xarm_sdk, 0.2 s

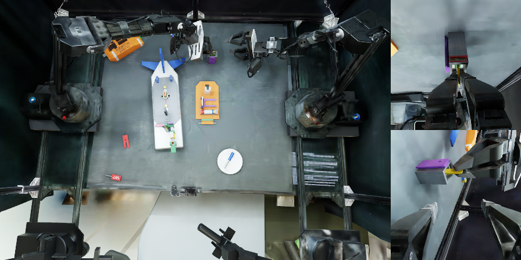R 255 -138 87, 15 92 -35, 20 32 93, 60. L 238 -69 72, 1 -54 -84, 100 0 1, 2. Camera -248 -16 963, 18 0 -98, 3 -100 0
right.set_servo_cartesian([255.1, -138.3, 87.2, 110.8, -7.6, 167.8])
right.set_gripper_position(794)
left.set_servo_cartesian([237.9, -68.7, 72.4, 179.3, 32.7, 89.5])
left.set_gripper_position(31)

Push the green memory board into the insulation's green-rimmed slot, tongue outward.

right.set_servo_cartesian([251.6, -134.9, 89.7, 111.9, -7.8, 167.1])
left.set_servo_cartesian([239.2, -69.1, 72.8, 179.3, 32.8, 89.6])
left.set_gripper_position(288)
